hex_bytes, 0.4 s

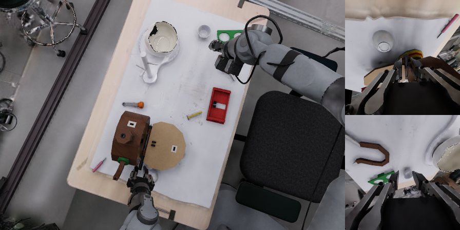R 168 936 391, -23 88 41, -92 -33 20, 39. L -113 971 -64, -11 85 52, -94 -26 22, 24. Camera 1037, 1 99 13, 100 -1 0

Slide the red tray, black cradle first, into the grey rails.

55843CA93A0161241E993800800800800800800C38
